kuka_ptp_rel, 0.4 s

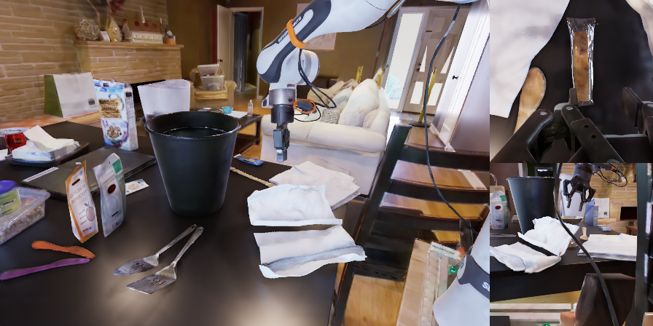R joints -27 28 2 -102 6 113 -44, 527 -223 150, -22 22 -95, -25 93 28, 49. Camera 161 495 481, 53 -74 -41, -80 -60 3

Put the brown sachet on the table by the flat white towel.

PTP_REL {A1 0.03, A2 0.00, A3 -0.01, A4 0.11, A5 0.03, A6 -0.13, A7 0.01}
